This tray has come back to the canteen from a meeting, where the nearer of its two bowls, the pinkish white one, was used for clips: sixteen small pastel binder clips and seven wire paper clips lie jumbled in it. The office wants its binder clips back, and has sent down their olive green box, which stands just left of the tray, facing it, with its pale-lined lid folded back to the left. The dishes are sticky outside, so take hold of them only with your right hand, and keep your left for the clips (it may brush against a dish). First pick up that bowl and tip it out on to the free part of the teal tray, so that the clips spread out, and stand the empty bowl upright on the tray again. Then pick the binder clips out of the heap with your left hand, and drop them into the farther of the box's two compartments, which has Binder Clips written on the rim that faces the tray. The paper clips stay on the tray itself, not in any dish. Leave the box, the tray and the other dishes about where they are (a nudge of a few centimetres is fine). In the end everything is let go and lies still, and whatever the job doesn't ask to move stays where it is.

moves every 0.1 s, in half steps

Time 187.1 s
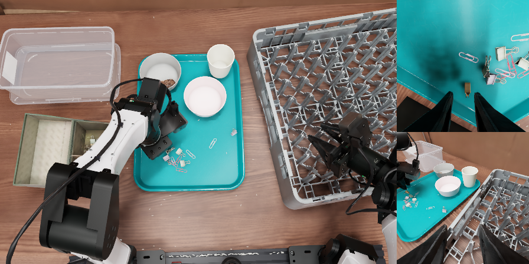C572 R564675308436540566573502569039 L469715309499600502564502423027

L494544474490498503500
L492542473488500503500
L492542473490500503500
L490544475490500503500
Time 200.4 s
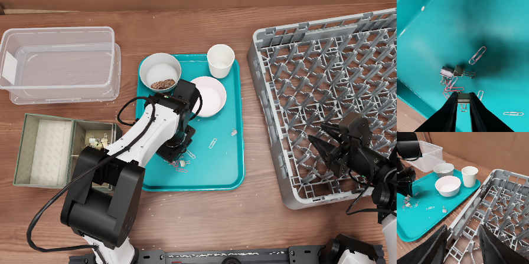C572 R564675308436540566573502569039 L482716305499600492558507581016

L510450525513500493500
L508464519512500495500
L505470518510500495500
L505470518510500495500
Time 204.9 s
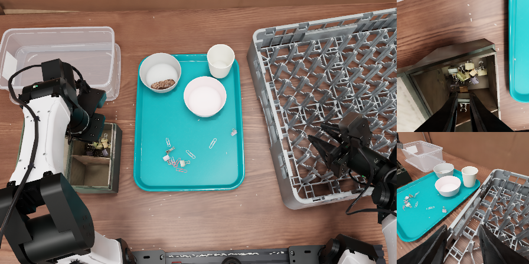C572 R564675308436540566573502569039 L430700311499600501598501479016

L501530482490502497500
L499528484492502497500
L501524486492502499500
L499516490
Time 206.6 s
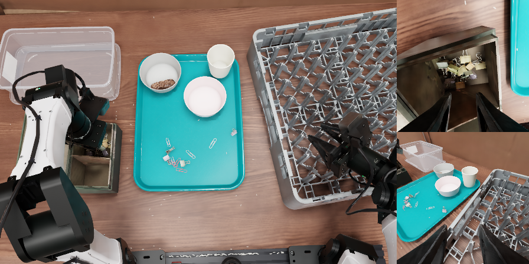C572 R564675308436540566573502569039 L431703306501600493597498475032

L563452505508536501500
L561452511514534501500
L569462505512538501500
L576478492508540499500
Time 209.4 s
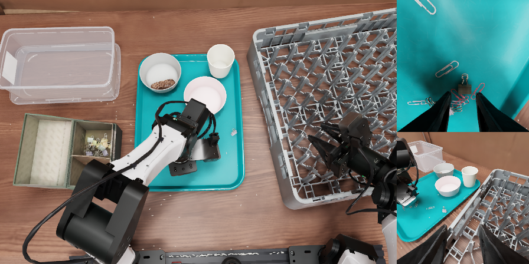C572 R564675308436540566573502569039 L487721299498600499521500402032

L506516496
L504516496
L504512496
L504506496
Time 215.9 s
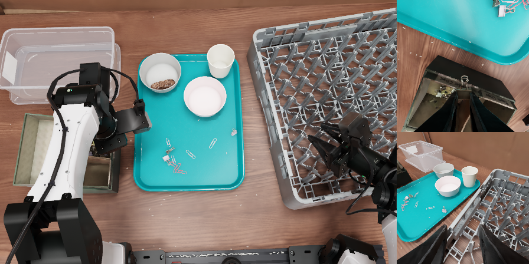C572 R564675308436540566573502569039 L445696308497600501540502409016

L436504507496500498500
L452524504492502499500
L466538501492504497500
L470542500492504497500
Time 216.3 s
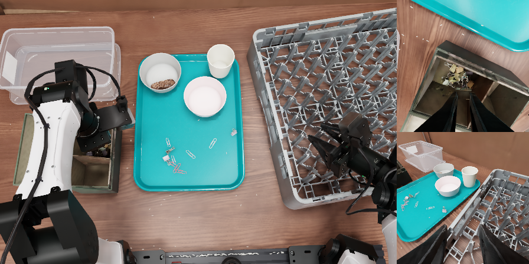C572 R564675308436540566573502569039 L437696309497600501543502410016

L474540500492504499500
L480540498492504497500
L484538497492504497500
L484536495492502497500
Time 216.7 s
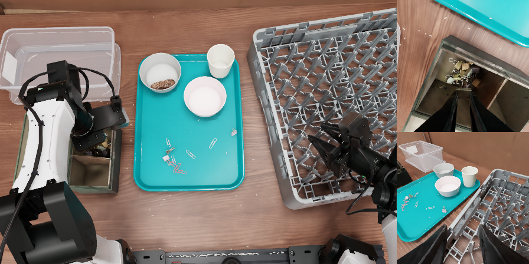C572 R564675308436540566573502569039 L433699310497600501543502410016

L485536493492502497500
L486538495492502497500
L487538493492504497500
L493534491492504497500
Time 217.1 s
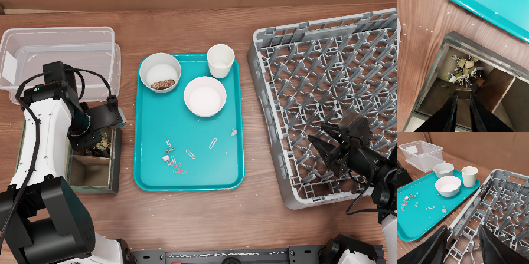C572 R564675308436540566573502569039 L431700310497600502544503410016

L497530490492504497500
L499530488492504497500
L501530488492502497500
L501530488490502497500
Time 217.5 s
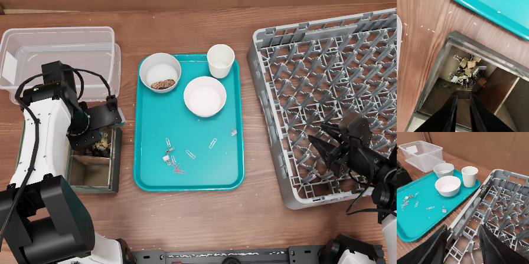C572 R564675308436540566573502569039 L431700311497600502543504410016

L503528486490502497500
L503520488492502497500
L501510492
L500504496
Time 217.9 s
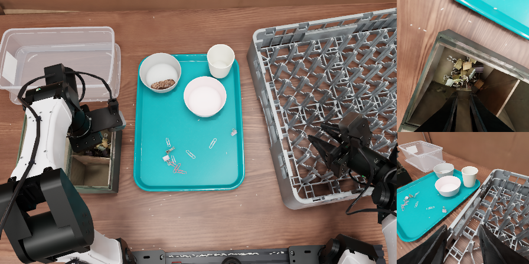C572 R564675308436540566573502569039 L431703309498600498542499409016

L502502498
hold
hold
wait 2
L502500500500500500514
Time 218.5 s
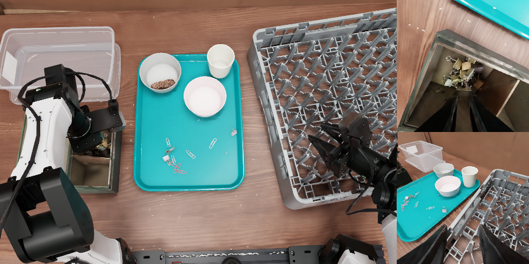C572 R564675308436540566573502569039 L431704309498600498542499409019

L500500500500500500511
L500500500500500500505
hold
hold
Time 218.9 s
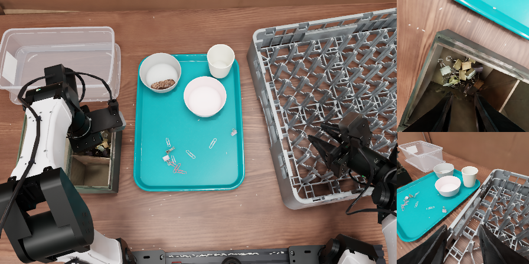C572 R564675308436540566573502569039 L431704309498600498542499409027

hold
L506480500500498500500
L512460499500496500500
L540458503504492502500
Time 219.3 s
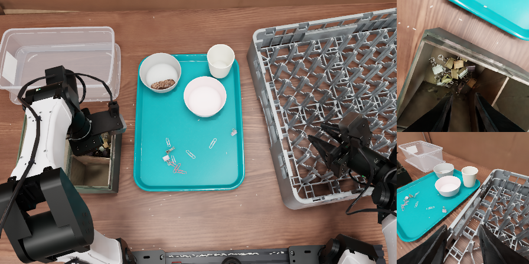C572 R564675308436540566573502569039 L432703306500600493543494410027

L562456517510488503500
L584456517512486503500
L557460511512486503500
L557476508512482503500
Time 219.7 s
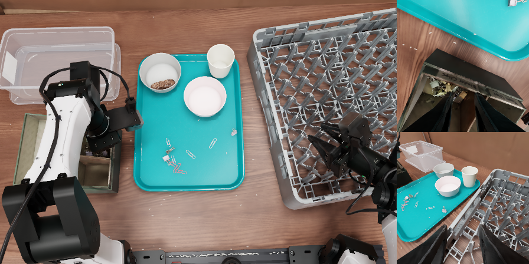C572 R564675308436540566573502569039 L443700308499600495545496411027

L564492501508480503500
L584504495506480502500
L562500499508482501500
L558502499508480501500
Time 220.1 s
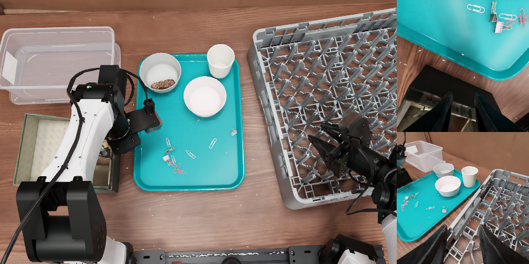C572 R564675308436540566573502569039 L454703307499600494550495414027

L564508499508480501500
L580514498508480501500
L582518495506478502500
L582522495506476502500
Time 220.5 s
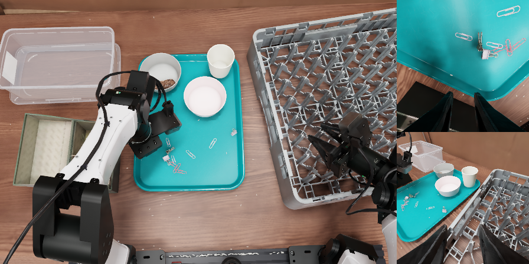C572 R564675308436540566573502569039 L466707307499600497555498416027

L554516498504480502500
L544520495500482502500
L542524497500484502500
L542534497500488502500
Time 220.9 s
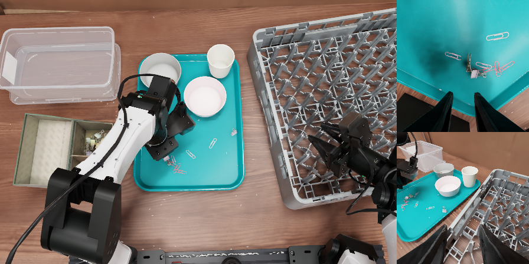C572 R564675308436540566573502569039 L474710306499600498560499420027

L532540495500488502500
L516530495500490502500
L508526495500492502500
L506524500
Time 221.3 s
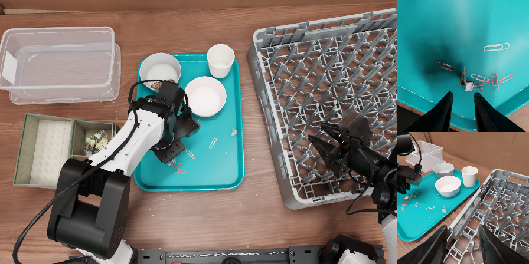C572 R564675308436540566573502569039 L476716306499600497563499422027

L506526500
L506520496
L504516498
L504514500
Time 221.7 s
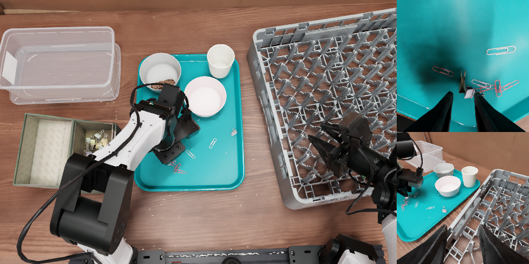C572 R564675308436540566573502569039 L476719306499600497564498423027

L502516500
L500518500
L500518500
L500512500
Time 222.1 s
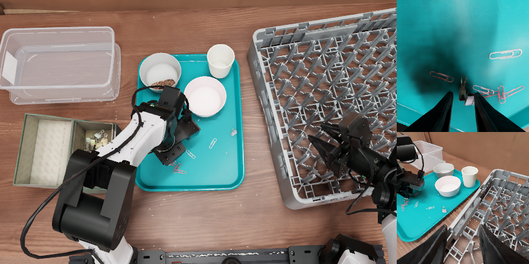C572 R564675308436540566573502569039 L476722306499600497564498423027

L500506500
hold
hold
L500502502502500502495
L500502502502500502495
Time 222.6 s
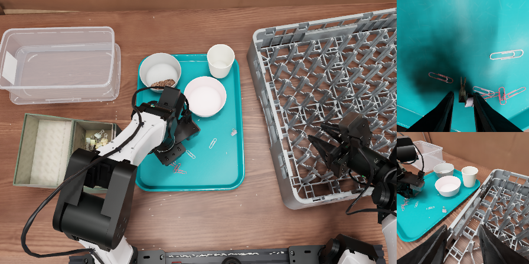C572 R564675308436540566573502569039 L477722306499600497564498423024

L500502500502500502493
L500500500500500502493
L500500500500500502493
L498500500500500502493
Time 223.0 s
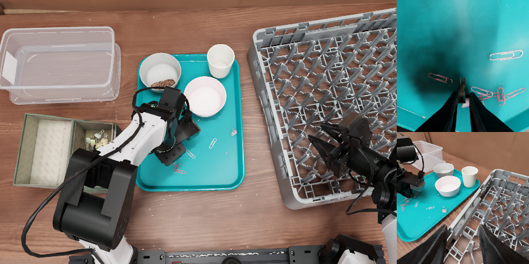C572 R564675308436540566573502569039 L477722306499600497564499423014

L498500500500500502494
L498500500500500502495
L500500500500500500495
L500500500500500500495
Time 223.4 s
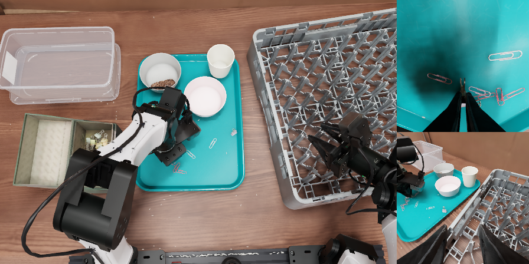C572 R564675308436540566573502569039 L477722306499600497564499423008

L498500500500500500495
L500500500500500500495
L500500500500500500495
L500486506500500500507
L503470510
L503454514
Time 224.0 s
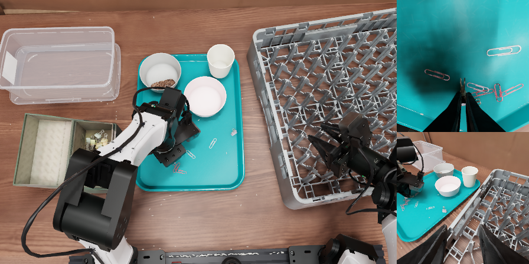C572 R564675308436540566573502569039 L476722304497600494564497423008

L508440523506500498500
L510432529512500497500
L511426531514498495500
L511436531516498495500
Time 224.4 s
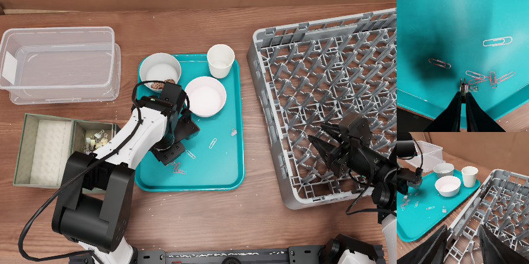C572 R564675308436540566573502569039 L476716304496600492564497423008

L513448531516500495500
L510460525514500495500
L510464521512500495500
L510464523512500495500
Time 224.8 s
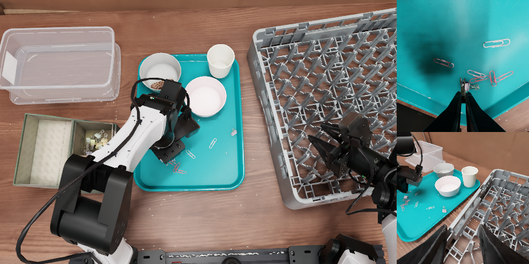C572 R564675308436540566573502569039 L476715305496600493564497423008

L510464523512500495500
L510470521512500495500
L507482511506500496500
L504494502
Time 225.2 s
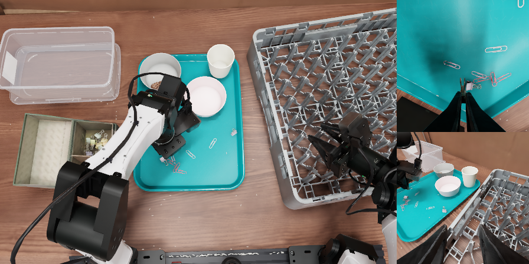C572 R564675308436540566573502569039 L477711308498600498564500423008

hold
hold
hold
L488494501500496500500
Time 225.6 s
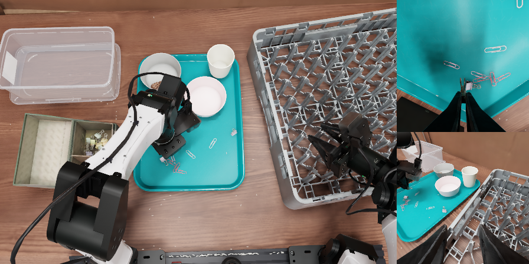C572 R564675308436540566573502569039 L477711308498600498564500423008

L472486500500490500500
L446476504500478500500
L426466508502468500500
L437470509504472500500
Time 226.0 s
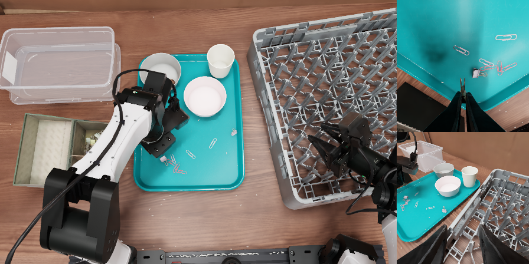C572 R564675308436540566573502569039 L469707307498600497572499430008

L437470509504468500500
L430468506502464500500
L444476506502470500500
L442476507504468500500
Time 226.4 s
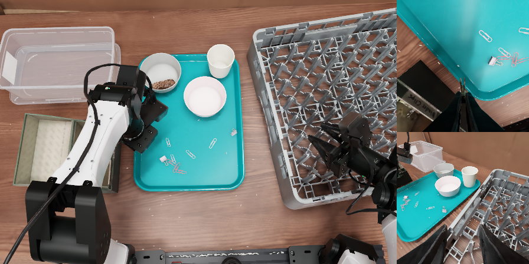C572 R564675308436540566573502569039 L460702308499600497582500443008

L436474505502464500500
L418474505500456500500
L412474509502452500500
L412484507502454500500
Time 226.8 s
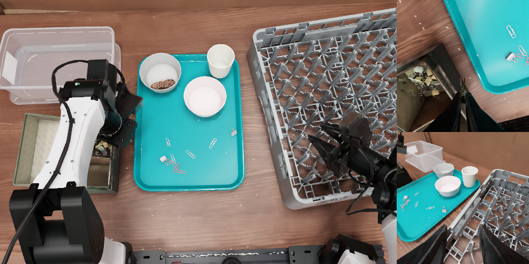C572 R564675308436540566573502569039 L447698309499600497593500462008

L420492504502460500500
L434500501500468500500
L450514500498476500500
L462526499496482500500
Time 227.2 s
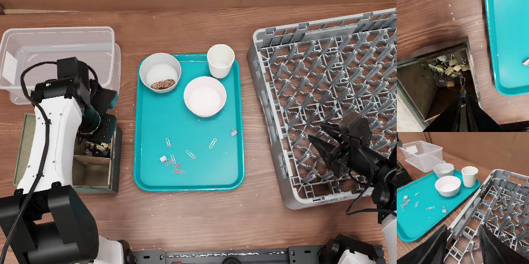C572 R564675308436540566573502569039 L437696309499600499597501478008

L468534497494484498500
L470540496494486498500
L473540494492488499500
L479540490492490499500
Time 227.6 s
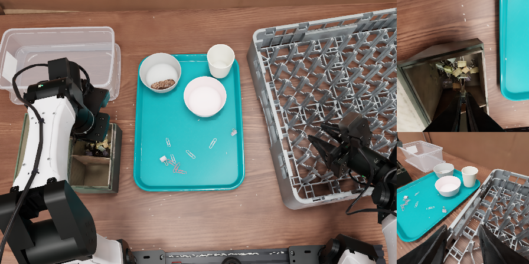C572 R564675308436540566573502569039 L434698311499600501599501483008

L481542487492492499500
L481544485490490497500
L480546481488490497500
L486546479488492497500
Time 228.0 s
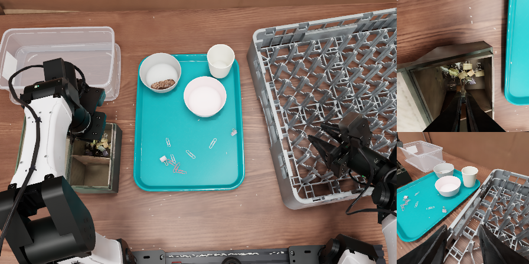C572 R564675308436540566573502569039 L431699312499600502599502486008

L490540481488494497500
L494538478488496497500
L494536478488496497500
L494536478488496497500
L494536478488496497500
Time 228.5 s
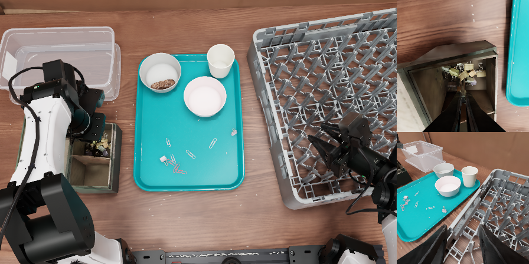C572 R564675308436540566573502569039 L431701311499600500599501487008

L497530482490496497500
L497516490
L498506498
L500502500
